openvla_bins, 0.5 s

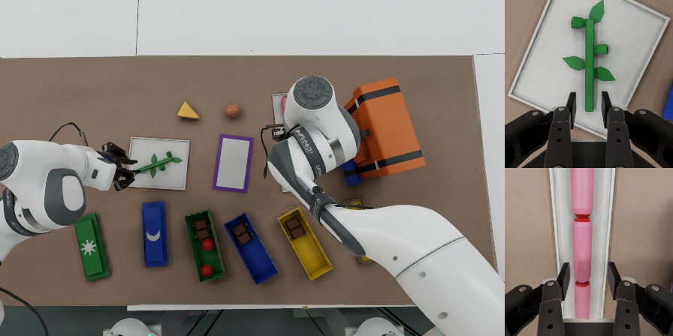R 126 -89 827, 4 12 99, 99 -11 -3, 46. L -351 -1 817, 25 3 97, 36 92 -12, 30. Camera 870, -1 -12 -99

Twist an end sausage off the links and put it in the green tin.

128 128 128 129 128 128 136 128 128 128 128 128 128 88
